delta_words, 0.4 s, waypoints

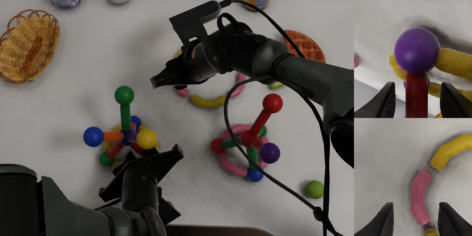R 3 733 372, -30 91 27, 86 15 48, 36. L -73 757 219, -6 67 74, -85 36 -40, 36. Camera 805, -1 93 36, 100 1 0

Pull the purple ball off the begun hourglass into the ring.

R right 13 up 56 near 46 tipaway 8 ccw 25 tipright 14 open 1 L right 2 up 34 near 37 tipaway 0 open 1
